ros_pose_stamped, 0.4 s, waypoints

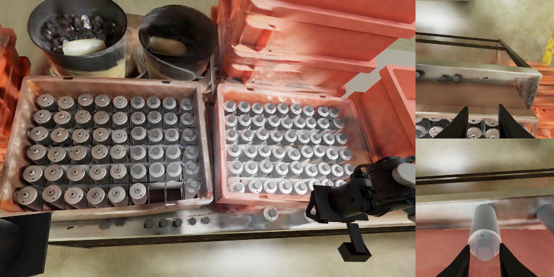R 427 -221 93, -7 1 -100, 16 99 0, 29. L 420 311 185, -5 1 -100, 0 100 1, 29. Camera 392 141 602, 40 -24 -88, -14 -97 20
right_pose: {position: {x: 0.4266, y: -0.2214, z: 0.0927}, orientation: {x: -0.081, y: -0.996, z: -0.001, w: 0.034}}
right_gripper: {position: 0.0293}
left_pose: {position: {x: 0.4196, y: 0.3112, z: 0.1853}, orientation: {x: -0.001, y: -1.000, z: -0.003, w: 0.025}}
left_gripper: {position: 0.0291}

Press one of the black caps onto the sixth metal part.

right_pose: {position: {x: 0.4216, y: -0.2196, z: 0.1173}, orientation: {x: -0.080, y: -0.996, z: 0.000, w: 0.034}}
right_gripper: {position: 0.0321}
left_pose: {position: {x: 0.4145, y: 0.2154, z: 0.1767}, orientation: {x: -0.004, y: -1.000, z: 0.002, w: -0.025}}
left_gripper: {position: 0.0295}
